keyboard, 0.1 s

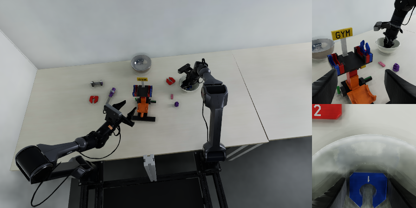R 198 977 666, -15 98 16, 79 2 62, 51. L -146 785 409, 54 23 81, 83 5 -56, 60. Camera 998, -1 88 47, 100 1 0

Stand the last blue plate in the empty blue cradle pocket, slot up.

R> x39
